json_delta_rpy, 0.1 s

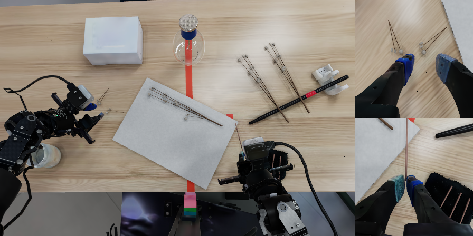R 182 -139 57, 59 11 -80, 20 -98 1, 1. L 305 251 49, 38 -44 -82, -75 -66 0, 27. Camera 146 -4 701, 20 5 -98, -1 -100 -6

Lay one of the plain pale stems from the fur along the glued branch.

{"right": {"position": {"x": 9.5, "y": 4.8, "z": -0.1}, "rotation": {"roll": 0.3, "pitch": 0.2, "yaw": 4.8}, "grip": 0.00}, "left": {"grip": 0.31}}
